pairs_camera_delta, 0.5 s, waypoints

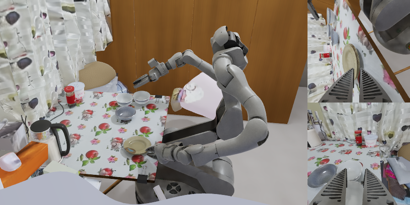R -122 -121 2155, -86 49 12, -13 -45 88, 50. L -28 270 1745, -57 9 82, 36 92 14, 16. Camera 1251, 0 -83 -56

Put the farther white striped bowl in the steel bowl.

R: position x=-59 y=+18 z=+16 rotation rx=-2.4 ry=-3.5 rz=-5.4 grip=-20 | L: position x=+15 y=-11 z=-24 rotation rx=+0.1 ry=+0.0 rz=+0.0 grip=+5
